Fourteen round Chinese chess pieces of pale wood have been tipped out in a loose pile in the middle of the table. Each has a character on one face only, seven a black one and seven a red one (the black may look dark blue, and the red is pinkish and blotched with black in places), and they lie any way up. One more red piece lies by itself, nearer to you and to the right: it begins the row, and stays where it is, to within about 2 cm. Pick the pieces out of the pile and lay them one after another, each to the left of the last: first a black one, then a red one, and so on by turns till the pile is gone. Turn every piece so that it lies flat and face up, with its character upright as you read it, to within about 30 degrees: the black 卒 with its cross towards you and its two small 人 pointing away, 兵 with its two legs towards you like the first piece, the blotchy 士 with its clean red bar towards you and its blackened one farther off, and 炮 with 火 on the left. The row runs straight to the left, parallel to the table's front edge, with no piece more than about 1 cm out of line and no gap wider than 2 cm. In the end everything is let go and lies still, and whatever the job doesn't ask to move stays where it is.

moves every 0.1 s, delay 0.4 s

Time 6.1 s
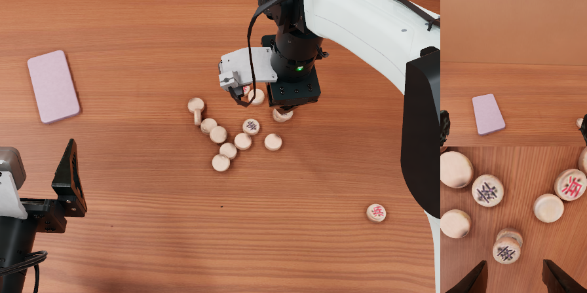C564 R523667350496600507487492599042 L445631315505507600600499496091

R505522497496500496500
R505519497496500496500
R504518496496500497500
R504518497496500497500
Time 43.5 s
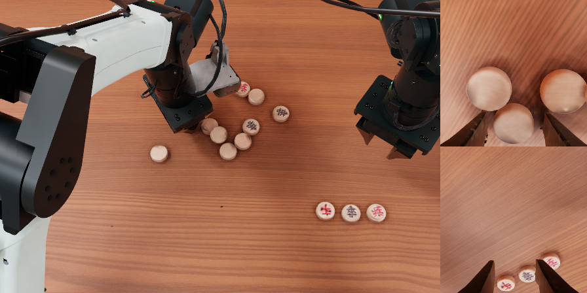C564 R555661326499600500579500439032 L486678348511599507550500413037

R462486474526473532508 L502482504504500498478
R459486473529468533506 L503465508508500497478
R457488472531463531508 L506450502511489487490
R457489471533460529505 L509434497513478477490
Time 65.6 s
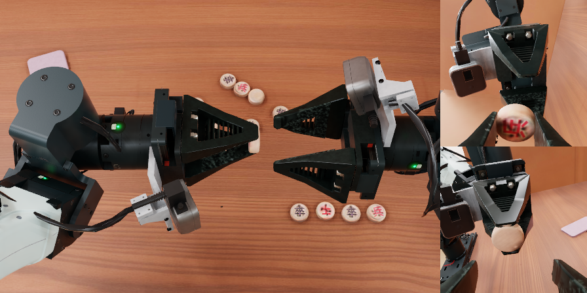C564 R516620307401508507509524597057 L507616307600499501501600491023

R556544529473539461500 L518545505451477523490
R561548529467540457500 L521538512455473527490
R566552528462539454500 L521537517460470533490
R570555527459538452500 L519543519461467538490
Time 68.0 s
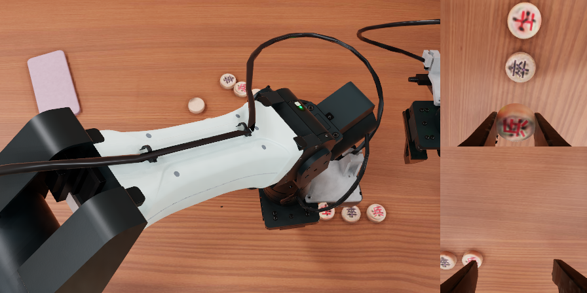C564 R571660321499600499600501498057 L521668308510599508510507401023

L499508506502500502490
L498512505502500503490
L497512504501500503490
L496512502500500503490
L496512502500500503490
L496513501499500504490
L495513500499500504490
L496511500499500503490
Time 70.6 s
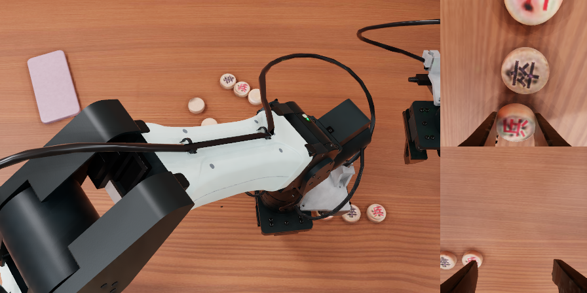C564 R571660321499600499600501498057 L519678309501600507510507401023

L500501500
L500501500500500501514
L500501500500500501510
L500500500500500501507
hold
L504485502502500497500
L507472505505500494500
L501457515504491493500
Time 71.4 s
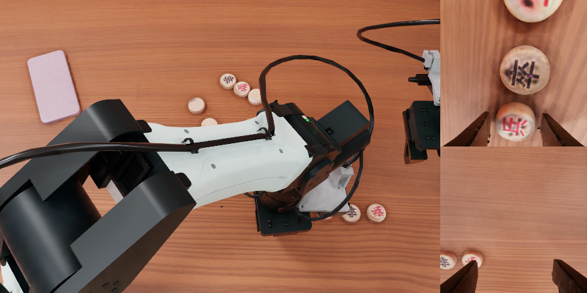C564 R571660321499600499600501498057 L518678309500600507510507401033

L494442525503482492500
L484443549503465490509
L475450568504451488509
L470474569502446489507
L472494561500446489500
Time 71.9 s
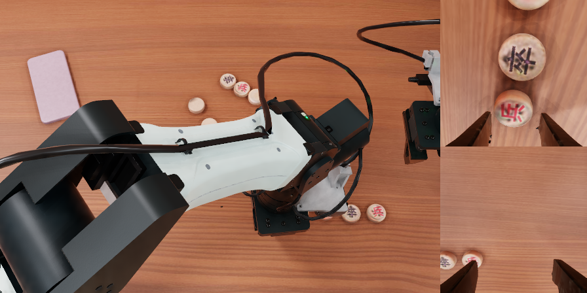C564 R571660321499600499600501498057 L516675309498600506512506401032

L487514535498460492500
L498525515497473494500
L506515505499485495500
L505507498498492496500
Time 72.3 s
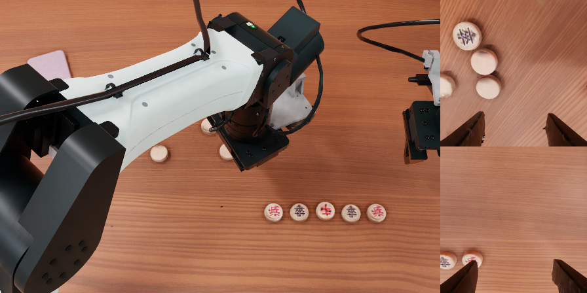C564 R571660321499600499600501498057 L508663327502600509551507414041

L503503496498495498500
L503502497498497498500
L503502497498498498500
L503502497
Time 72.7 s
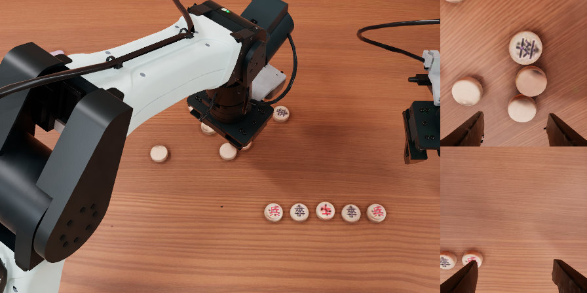C564 R571660321499600499600501498057 L503669337504600509577503436042

L502502497
L501501498
hold
hold
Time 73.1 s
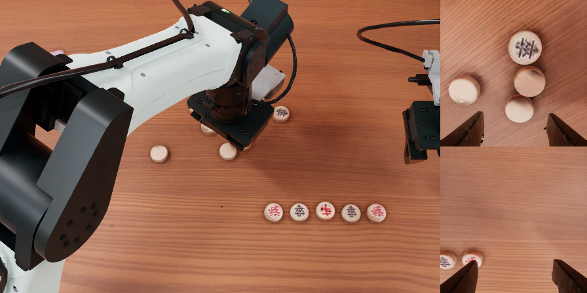C564 R571660321499600499600501498057 L503669337504600508579502438042

hold
hold
L498508498498500502500
L497516496496500503500
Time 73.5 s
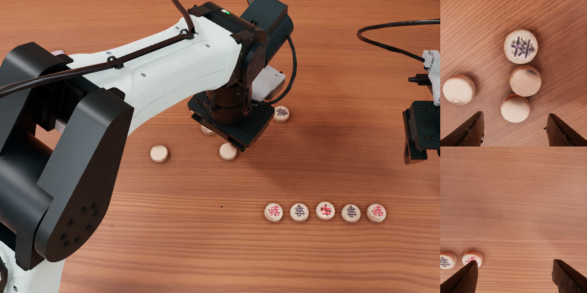C564 R571660321499600499600501498057 L504670336506600507579500439042

L496521494495500504500
L496521494495500504500
L496515495496500503500
L497511497497500502500
L499505498
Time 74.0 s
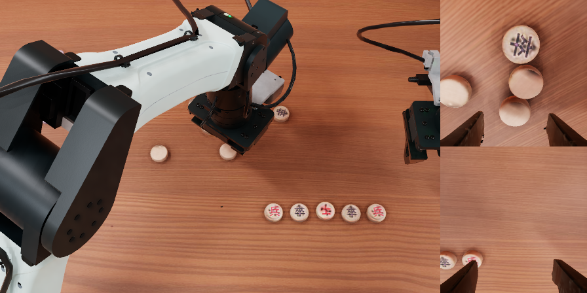C564 R571660321499600499600501498057 L503673335504600504579500439042

L499502499
hold
hold
L500500500500500501472
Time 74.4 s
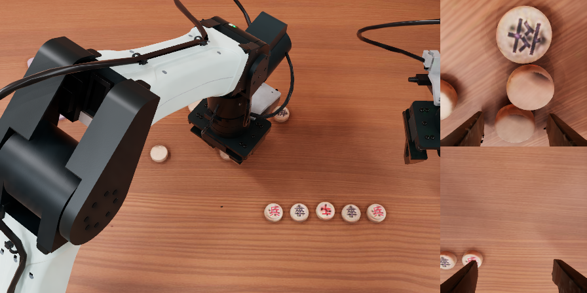C564 R571660321499600499600501498057 L502678334500600500579500439042

L500500500500500501472
R493495499504499503500 L500499500500500500472
R486490497508499507500 L500499500500500500478
R473480492518497515500 L502483503504500498478
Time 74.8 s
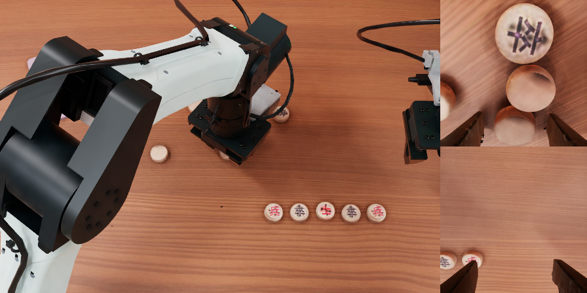C564 R571660321499600499600501498057 L502679334500600500579500439035

R460472488526495522500 L505466506508500495478
R450467484531490530500 L506448503512509484490
R445466483533486535500 L506430499516517474490
R443469481532480537500 L507423490525530463490
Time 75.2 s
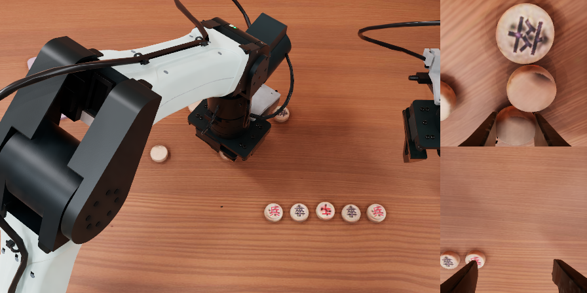C564 R570659322497600504600503498057 L502679334500600500579500439023

R444470480532475537500 L505427484531539458490
R446470479531470536500 L503438473537546462490
R446469477531467534500 L505446468542550465490
R446468475530463531500 L507450466549550471490
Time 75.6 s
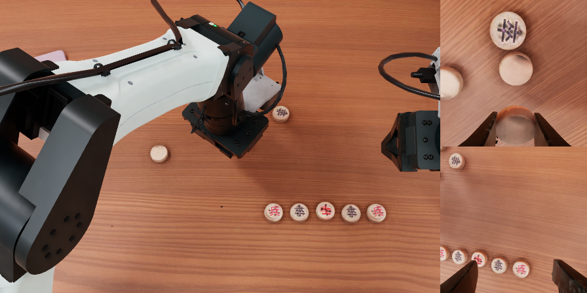C564 R559649320475590537597523510057 L503671333511599506576496435023

R448468471529461529500 L507450465554549475490
R452471470526461525500 L506450464559547479490
R455477467521462521500 L504451463562544482490
R458482467515464516500 L503453462564541486490
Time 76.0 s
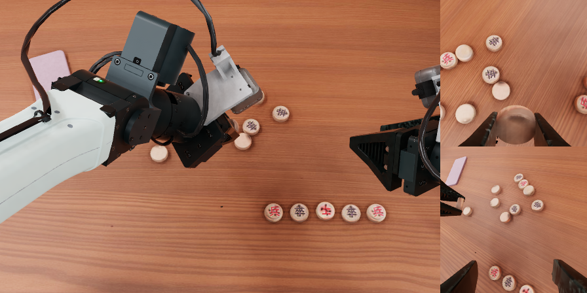C564 R543637319435551556576540551057 L503650329562572530541502409023

R462485468511466513500 L502454460566538488490
R466487470509469509500 L501454460566534491490
R468489471506472506500 L499456459565530493490
R474491476503478504500 L498463464553524495490
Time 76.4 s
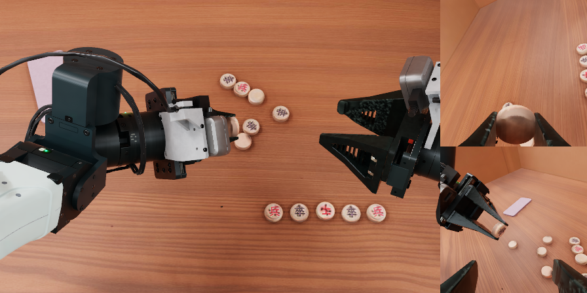C564 R529625317410515541543522587057 L503637322589533530508553416023

R479490483502483502500 L497470470542518497490
R488493489499490501500 L497481479526511498490
R494495493499494501500 L497486487517506498490
R498498495499497500500 L497491492510503499490
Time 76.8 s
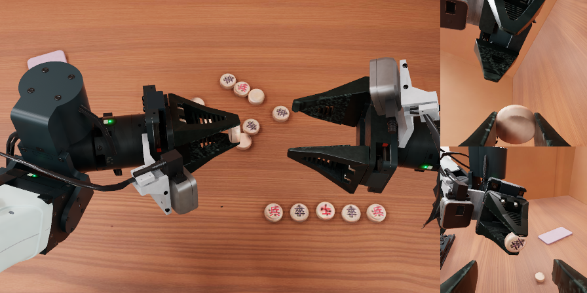C564 R517618311401501512512505599057 L504623313599506512498594467023

R499501496497497500500 L497493495506501499490
R499499496 L497494496505500499490
R499498496 L496494497505500499490
R499500497 L497494498504500500490
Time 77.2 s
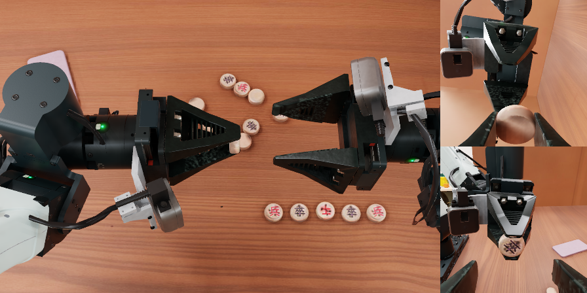C564 R513616308400500502502502600057 L504618308600501501499600491023

R499500498 L498496499
L500497499
L500498501
L500498501
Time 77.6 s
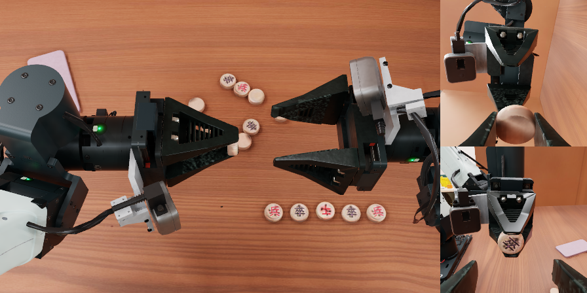C564 R513616308400500500500503600057 L503618307600501500499600494023

hold
hold
hold
L500498501
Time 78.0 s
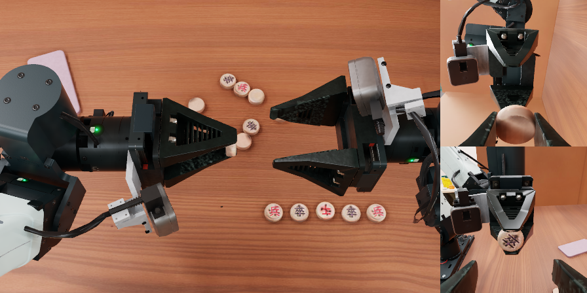C564 R513616307400500500500504600057 L503617307600501500499600496023

L500498501
L500498501
L500498501
L500498501
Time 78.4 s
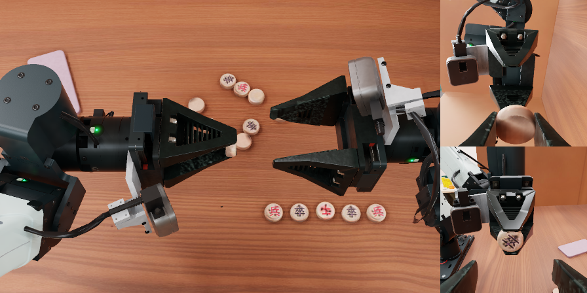C564 R513616307400500500500504600057 L503617307600501500499600496023

R492501498 L501498501
R484502495 L501498501
R476502496
R473502501499503500500
R478502505500505500500
R483502509500506500500
R491500510501506500500
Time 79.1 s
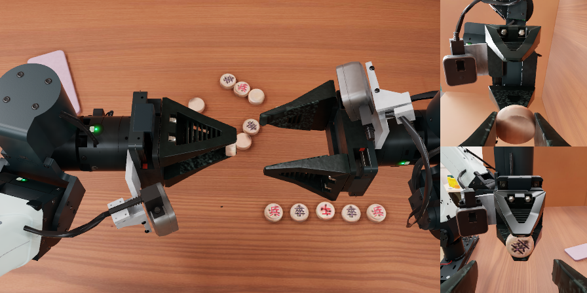C564 R510616305400500496496504600057 L503617307600501500499600496023

R496499510502505500500
R499498509502504500500
R499498507502503500500
R499499507502503500500
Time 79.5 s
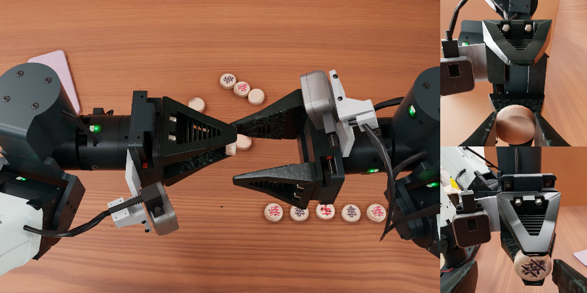C564 R502617303400500495495506600057 L503617307600501500499600496023

R499499506502503500500
R499499505
R500500503
hold
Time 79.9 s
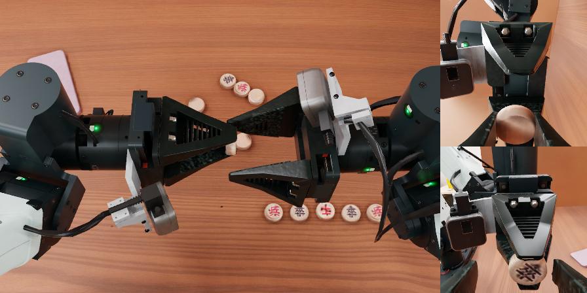C564 R502617304400500497497506600057 L503617307600501500499600496023

hold
hold
hold
R500500500499500500469
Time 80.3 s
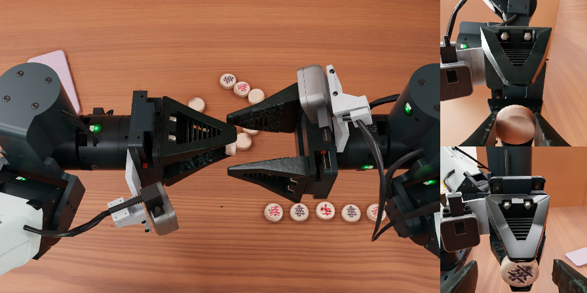C564 R502617306400500499499505600057 L503617307600501500499600496023

R500500500499500500469
R500500500499500500460
R500500500500500500472
R500500499500499500477
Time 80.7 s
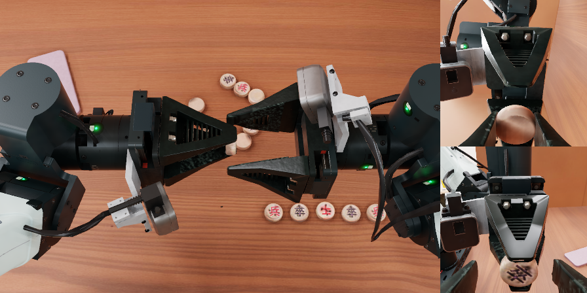C564 R502617306400500499499504600050 L503617307600501500499600496023

R500500499500499500478
R500500499500499500477 L500500501500500500536
L500501501500500500536
R511500499499500500490 L488501500498499500526
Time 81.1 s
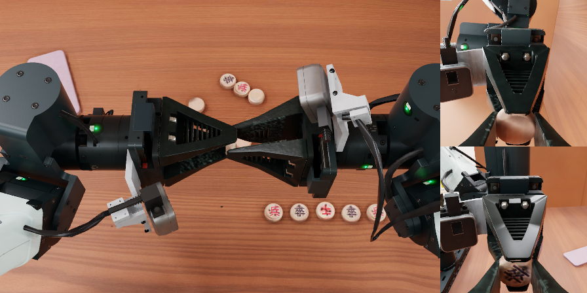C564 R502617306400500500500504600023 L503617307600501500499600496023

R523500500498501500490 L477502500496498500500
R527514500489506495490 L468507501486492502500
R527529498479510490490 L465513498475488503500
R515543497475515482490 L466519499470482505500
R505550502477519475490 L467523504469478507500
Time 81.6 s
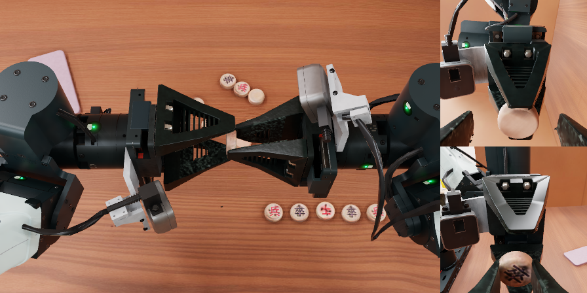C564 R503617307400500500500504600023 L501616308600501502499600497057

R497554510481522463490 L467526513467471511500
R494552516484522454490 L466526521465467515500
R496555521489519444490 L465530524461463519500
R499561524491517438490 L464534525457461521500
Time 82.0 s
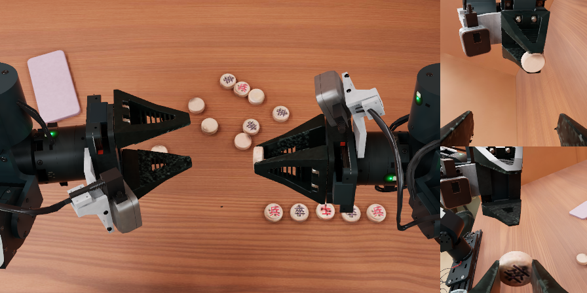C564 R509625305401512506510535593023 L491621309599508514497594465057

R502565525496511435490 L461537525456458524500
R505565525500507434490 L459541525453457526500
R509557523504504447490 L458545523453457529500
R510548521507502460490 L456546522454456533500
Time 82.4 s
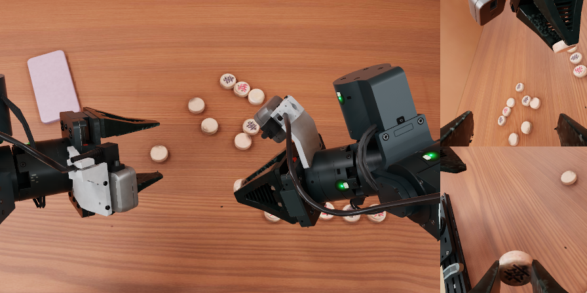C564 R505646304424565507548549573023 L480632312585540536503563422057

R514531515506503475490 L453547521458459536500
R514521508504502484490 L450547521462462538500
R514513504502502490490 L456540518472471533500
R511511501501502492490 L464532514480478527500
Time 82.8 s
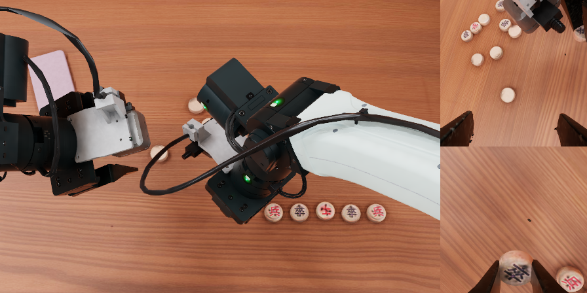C564 R503667307478598498569517570023 L469643319552579531526521406057

R510510500500502493490 L478517507490487517500
R509508499499502494490 L489508504496493510500
R507505500500502495490 L496503500498497505500
R504503501501501497490 L500503499
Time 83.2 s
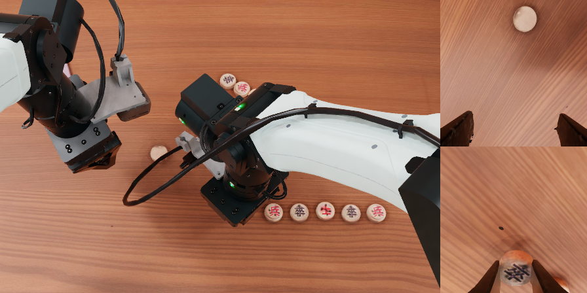C564 R506675309495600500571504570023 L457658326512599505553498416057

R503501501 L501504498
R503501500 L502505498
R503501500 L502504498
R503501500 L501502499
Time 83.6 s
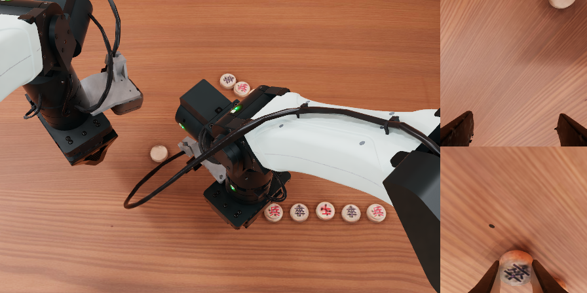C564 R508677308499600499572501570023 L452660328500600501561501420057

R502501500
R502501499
R502501499
R502501499
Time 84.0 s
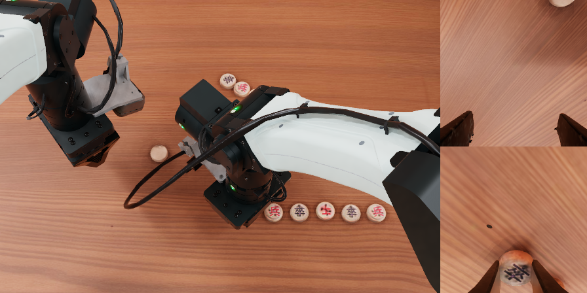C564 R508677308500600499572501570023 L453661327499600500561500421057

R501501499
R501501499
R501501499
R501501499
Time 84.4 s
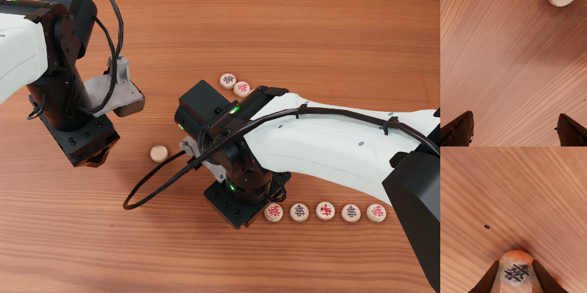C564 R508677309500600500572499569023 L453661327499600499561500421057

R501503499 L492500497500497500500
R501505499499500499490 L484500494500495500500
R501505498499500499514 L471500488500489500500
R501504499499500499510 L459500482500483500500
R501502499500500500507 L462500480501485500500
R500501500 L471498484502488500500
R498489502502500502500 L485498488501494500500
R496477504505500505500 L492499491501497500500
R491462513505501506500 L496499493
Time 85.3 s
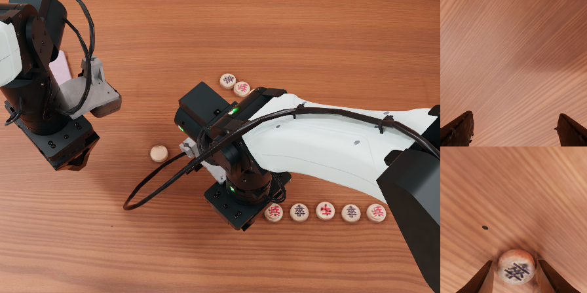C564 R509678308501600500572499569033 L446661326499600498568499427057

R488449522505502506500 L497499493
R476453547506503507507 L497499493
R468461566506505507507 L497499493
R469476576504506506508 L497499495
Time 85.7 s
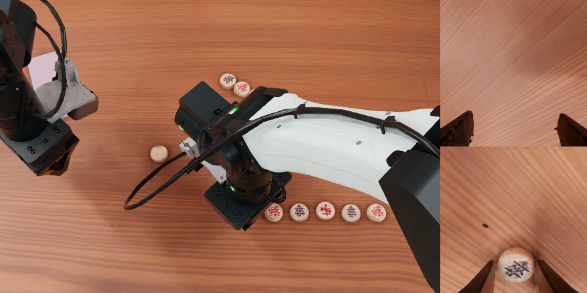C564 R509677308501600500572499569032 L439661324499600498574499433057

R472488574502505503505 L498499497
R475503564502503504500
R476515556503502504500
R486523534501501503500
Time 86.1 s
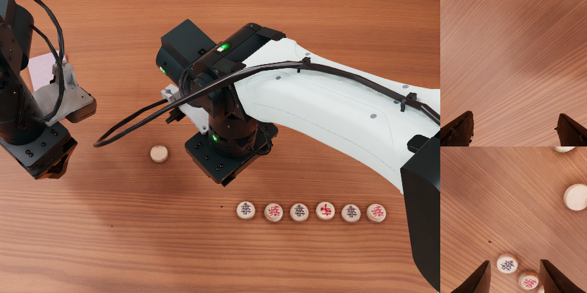C564 R502662319497600504575499567038 L438661322499600498575499433057

R493525518
R498513509
R499503507
R501502504
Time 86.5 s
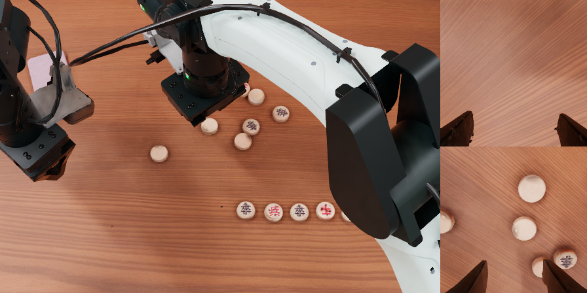C564 R493663342496600507579499561042 L438661322499600498575500434057

R501501505
R501501504
R501502504
R501501504
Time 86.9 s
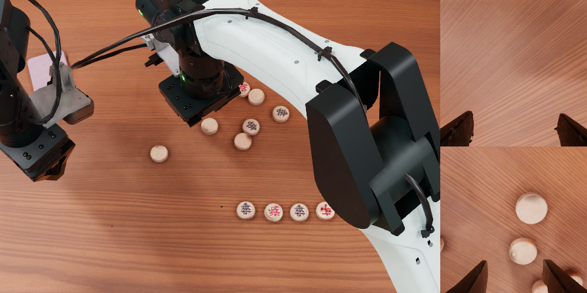C564 R492669345496600506580499561042 L438661322499600499575500434057

R501502502
hold
hold
hold
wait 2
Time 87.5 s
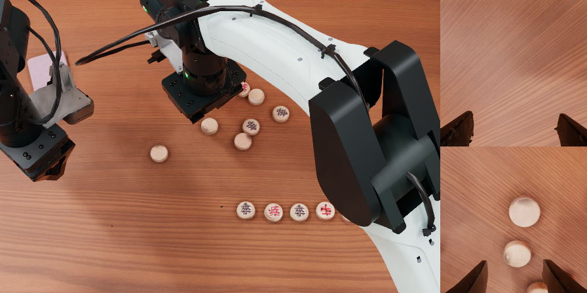C564 R493669346495600507580500561042 L438661322499600499575500434057

hold
R503503500500501498500
R506506500500501496500
R506510500500501495500
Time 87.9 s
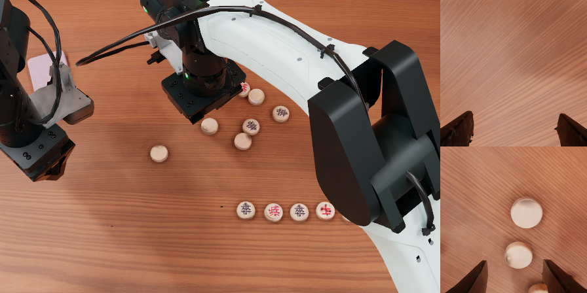C564 R492669346495600506579500561042 L438661322499600499575500434057

R506511499499500496500
R506511498499500496500
R506511498499500496500
R506512498498500496500
R505514496498500496500
R505512497498500496500
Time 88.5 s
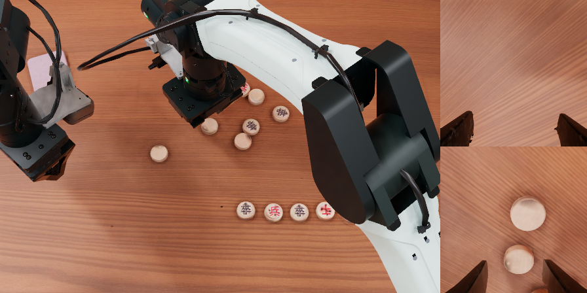C564 R493672346496600505579500561042 L438661322499600499575500434057

R505509497499500497500
R504505498
R504503499
R504502499
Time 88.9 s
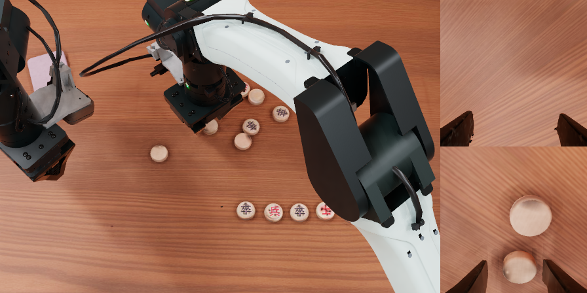C564 R493676345498600502579500561042 L438661322499600499575500434057

R503502499
R503502499
R503502499
R503502499
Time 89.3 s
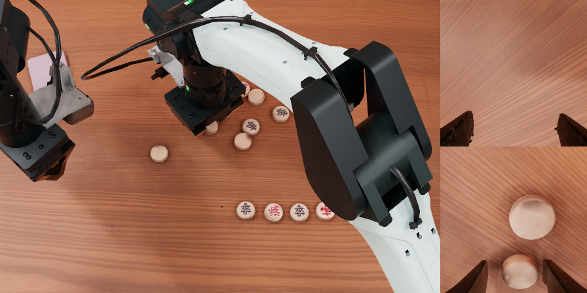C564 R494677344499600501579500561042 L438661322499600499575500434057

R503502499
R503501499
R502501499
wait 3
R499499500500500500471 L507495499504499497500
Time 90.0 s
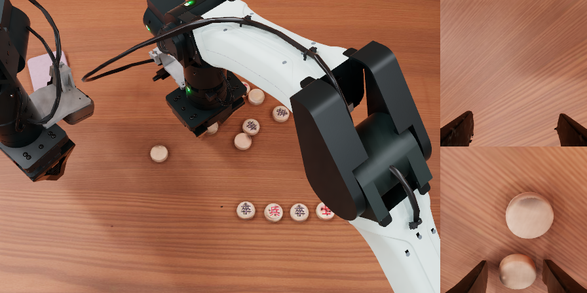C564 R494678344500600501579499561042 L438661322499600499575500434057

R499499500500500500471 L514491498508498494500
R499499500500500500472 L528480496517497486500
R499499500500500500477 L540473495524496478500
R497481503503500503478 L550468492529497469500
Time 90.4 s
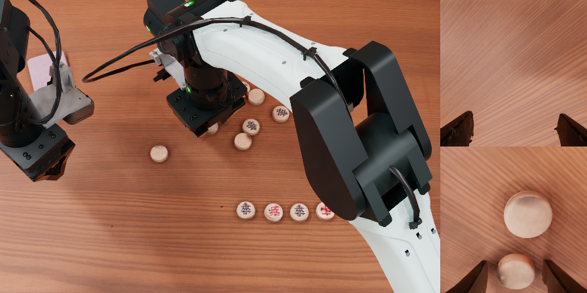C564 R495678344500600501579499561035 L438661322499600499575500434057

R495463506506500505478 L556466491530500463500
R495447502507508515490 L559467489528507458500
R496431499508515524490 L558467488526512456500
R500423488506526538490 L559466486524519456500
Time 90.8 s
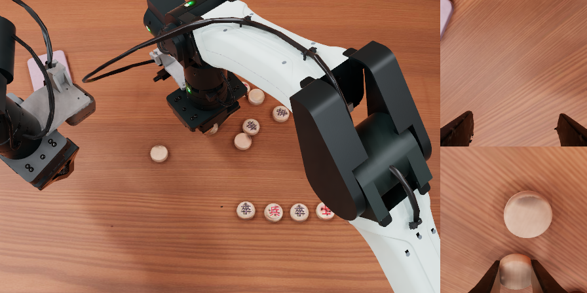C564 R495678344501600501579499561023 L444654321512597522577505436057

R504426478503532548490 L560465483523525456500
R508434464495532556490 L558464481519530459500
R508440456489529561490 L555466477515534463500
R507442450483520564490 L550470476510534470500
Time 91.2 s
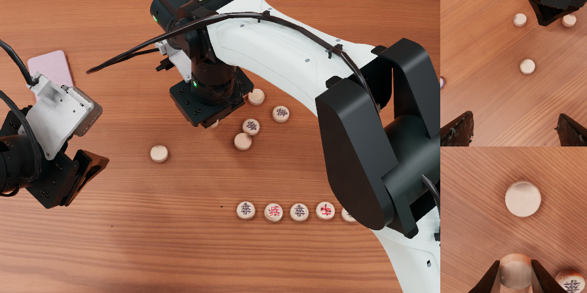C564 R495669344489599509583504556023 L459643319547570554573502432057

R507441446479512566490 L546477474505534475500
R508440442478500563490 L542482475501533481500
R510439437477489558490 L539485477498531485500
R512439434478478547490 L537487479496529489500
